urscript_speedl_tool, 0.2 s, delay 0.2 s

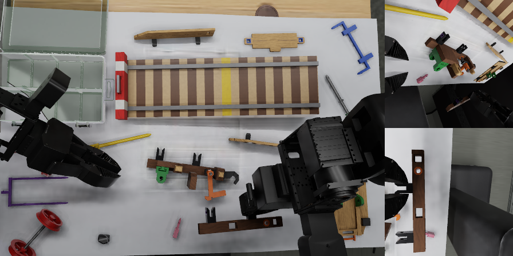R 165 593 -100, -13 92 -38, -99 -15 -3, 15. L -90 641 -45, 79 42 -44, 7 -78 -62, 17. Camera 699, 9 99 7, 100 -9 0

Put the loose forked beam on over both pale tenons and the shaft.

speedl(in_tool([-0.084, 0.095, -0.049, 0.05, -0.09, 0.26]), a=5) # right
rq_move(255) # right
speedl(in_tool([0.000, 0.000, 0.000, 0.00, 0.00, 0.00]), a=5) # left
rq_move(209) # left
